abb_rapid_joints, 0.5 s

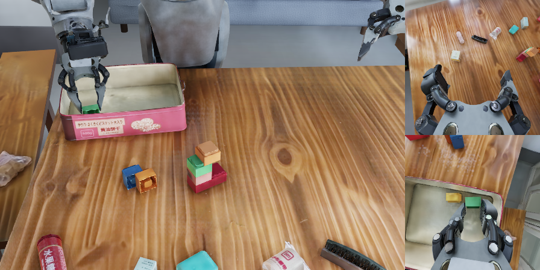R joints -75 -26 27 -125 -37 46 17, 310 -186 49, 66 18 -73, 27 -96 1, 32. L joints 83 -84 -116 -117 62 -35 -69, 457 343 215, 78 -22 -59, -29 -96 -2, 121. Camera 992 -11 524, -78 6 -63, 6 100 1
T_ROB_R: MoveAbsJ [-75.5,-26.1,26.5,-125.3,-37.2,45.5,17.2], vmax, fine, tool0;
T_ROB_R: g_MoveTo 32.1;
T_ROB_L: MoveAbsJ [83.4,-83.6,-115.9,-116.7,61.7,-34.8,-69.2], vmax, fine, tool0;
T_ROB_L: g_MoveTo 120.6;

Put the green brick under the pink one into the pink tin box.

T_ROB_R: MoveAbsJ [-80.6,-28.5,28.7,-122.0,-38.4,44.8,11.5], vmax, fine, tool0;
T_ROB_R: g_MoveTo 44.6;
